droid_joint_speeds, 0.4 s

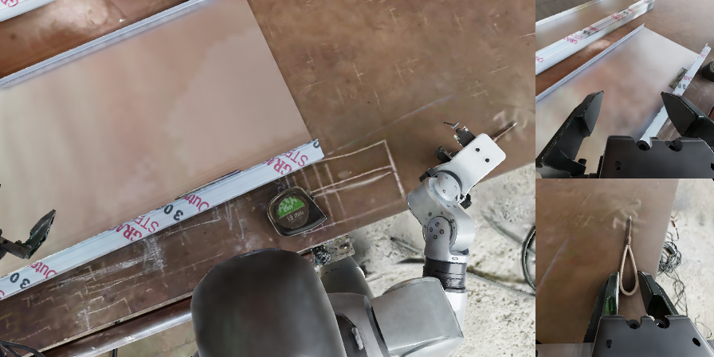R joints 2 -9 -31 -23 59 42 -60, 157 -369 11, 25 -66 -70, -93 -36 1, 25. L joints -12 70 26 4 -31 37 -70, 289 281 162, 58 -57 -58, -69 -72 1, 81. Camera 99 -7 956, 14 -5 -99, -32 -95 0

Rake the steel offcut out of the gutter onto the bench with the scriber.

[0.03, -0.30, -0.39, -0.44, 0.89, 0.55, -0.51, 1.00, 0.00, 0.00, 0.00, 0.00, 0.00, 0.00, 0.00, 0.00]
